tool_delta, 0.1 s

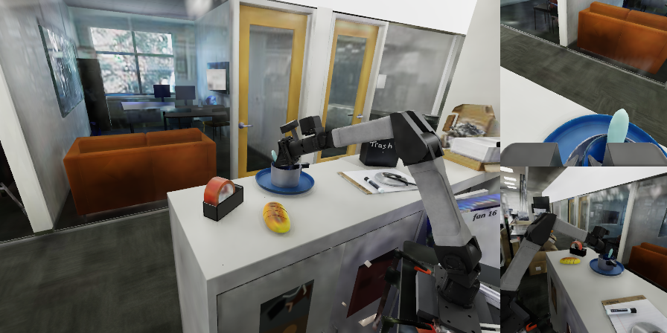R 118 343 895, -73 43 54, 56 -8 82, 10. Camera 434, 1 37 93, 100 -2 0

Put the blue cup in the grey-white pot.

R527501481499506498501
